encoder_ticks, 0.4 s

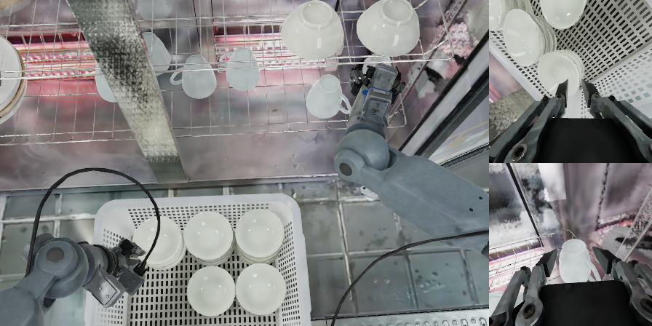R joints -25 50 -35 86 70 7 63, 672 -326 326, 85 -40 -33, -42 -91 0, 71. L joints 65 -31 1 -106 48 -16 50, 340 251 146, 22 -27 -94, -63 70 -35, 26. Camera 112 37 1193, 38 -4 -92, -11 -99 0
1765,2612,1651,3027,2843,2128,2760,71,2793,1694,2060,839,2593,1870,2619,26

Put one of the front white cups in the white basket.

1758,2618,1668,3018,2832,2123,2751,17,2790,1696,2013,788,2487,1931,2664,71
